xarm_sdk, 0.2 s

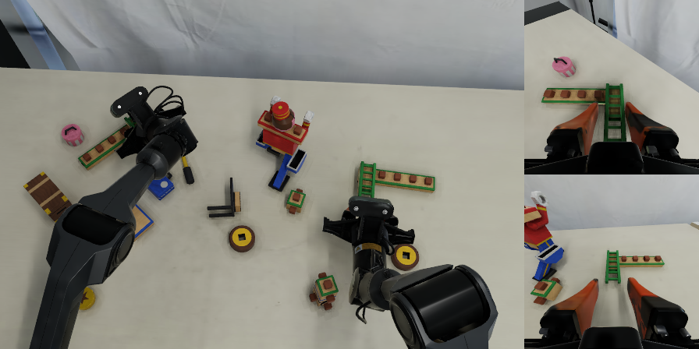R 395 -227 64, 86 -10 -50, -11 -99 1, 50. L 570 245 40, 49 50 -71, 71 -71 -1, 46. Camera -17 -42 989, 46 2 -89, 4 -100 0
right.set_servo_cartesian([395.3, -226.8, 63.8, 179.2, -60.3, -5.4])
right.set_gripper_position(427)
left.set_servo_cartesian([570.4, 245.4, 40.0, -179.1, -44.8, 44.3])
left.set_gripper_position(388)

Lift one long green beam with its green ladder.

right.set_servo_cartesian([388.3, -225.4, 67.5, 179.0, -60.2, -5.2])
right.set_gripper_position(420)
left.set_servo_cartesian([564.4, 238.8, 47.6, -178.7, -44.7, 44.0])
left.set_gripper_position(390)
